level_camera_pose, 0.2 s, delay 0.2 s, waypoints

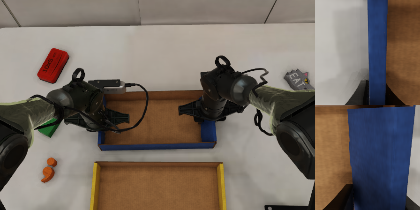R 119 831 318, -1 100 0, 100 1 3, 31. L -170 835 297, -2 100 3, 100 2 2, 8. Camera 857, -2 92 40, 100 2 0
R530708329499600500600501503031 L458709324498600503600502502008

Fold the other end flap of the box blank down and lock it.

R530708329500600499600500503029 L459711323497600500600503502000
